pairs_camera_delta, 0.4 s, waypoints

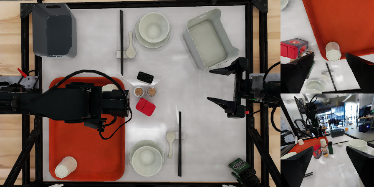R 219 -25 518, -99 -14 9, 15 -97 16, 79. L -117 20 586, 7 1 100, -96 -25 7, 74. Camera 697, -3 0 -100

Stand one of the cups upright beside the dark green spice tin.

R: position x=+0 y=+0 z=+1 rotation rx=+0.5 ry=+0.2 rz=+0.0 grip=+1 | L: position x=-8 y=-26 z=+4 rotation rx=+0.5 ry=-1.0 rz=+0.1 grip=+1
